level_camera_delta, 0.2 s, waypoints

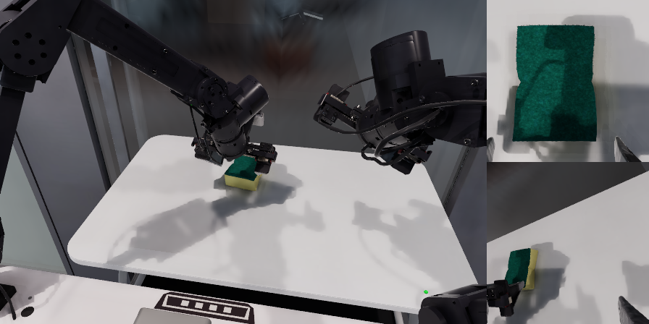R 183 283 500, -3 58 81, 86 42 -27, 87. L -6 435 626, 15 87 46, 94 2 -33, 86. Camera 492, 0 56 83, 100 -1 0

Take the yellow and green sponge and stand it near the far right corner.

R500500500500500501500 L506527513502502499502
